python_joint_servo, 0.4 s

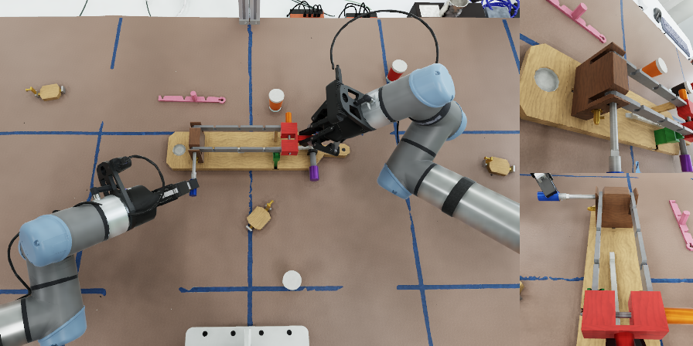R joints 44 -56 66 -17 130 -6, 536 -138 84, 4 65 -76, 100 -3 3, 18. L joints -21 -106 -90 -165 -79 -89, 418 133 86, 50 -62 -60, -1 -70 71, 16. Camera 173 -11 813, 35 -2 -94, -2 -100 2
right.servo_j([0.765, -0.979, 1.150, -0.289, 2.263, -0.104])
right.gripper.move(0.018)
left.servo_j([-0.362, -1.856, -1.579, -2.877, -1.383, -1.555])
left.gripper.move(0.016)

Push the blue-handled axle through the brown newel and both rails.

right.gripper.move(0.000)
left.servo_j([-0.390, -1.876, -1.554, -2.880, -1.410, -1.555])
left.gripper.move(0.000)
